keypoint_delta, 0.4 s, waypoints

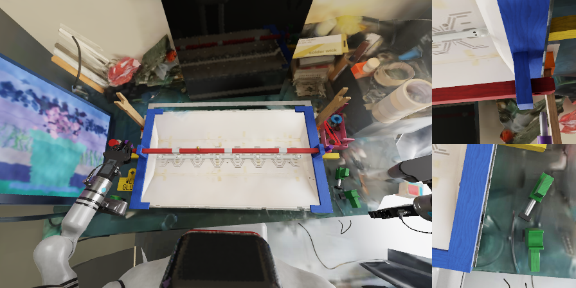R 454 598 -8, 2 100 -8, 98 -1 18, 36. L -348 562 215, 18 30 94, -98 -6 21, 13. Camera 750, -6 94 35, 100 6 0

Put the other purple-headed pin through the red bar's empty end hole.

R500500500 L501510500514501496488498502
